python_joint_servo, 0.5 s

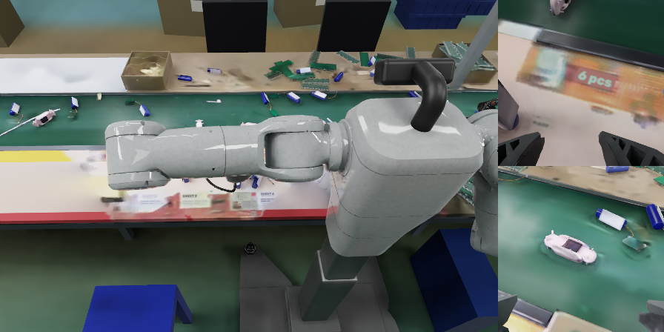R joints -110 -67 139 -113 -2 37 69, 365 -416 148, 77 28 -57, 36 -93 2, 79. L joints 42 16 11 -140 -93 -11 48, 274 381 74, 63 24 -74, 32 -95 -4, 34. Camera -407 294 886, 63 -1 -78, -1 -100 0
right.servo_j([-1.915, -1.177, 2.417, -1.978, -0.040, 0.648, 1.207])
right.gripper.move(0.079)
left.servo_j([0.739, 0.286, 0.194, -2.439, -1.619, -0.201, 0.832])
left.gripper.move(0.034)

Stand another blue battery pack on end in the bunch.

left.servo_j([-0.356, 0.212, 0.838, -2.442, -2.012, 0.610, 0.913])
